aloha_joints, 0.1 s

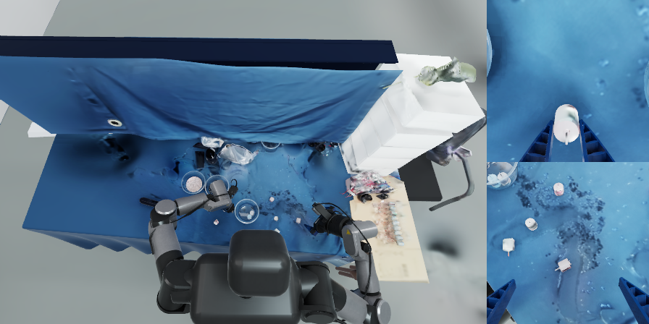R joints 19 -51 -28 -128 101 -82 53, 268 -327 200, 33 37 -87, 74 -68 -1, 101. L joints -62 39 -78 -87 -115 -69 -125, 339 119 29, 0 0 -100, -50 -86 0, 23. Camera 72 7 1363, 38 1 -92, 1 -100 0
[-1.088, 0.677, -1.361, -1.518, -2.002, -1.210, -2.179, 0.23, 0.335, -0.895, -0.493, -2.234, 1.769, -1.429, 0.918, 1.00]

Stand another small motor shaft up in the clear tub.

[-1.101, 0.700, -1.352, -1.559, -1.990, -1.233, -2.194, 0.14, 0.335, -0.895, -0.493, -2.234, 1.769, -1.429, 0.918, 1.00]
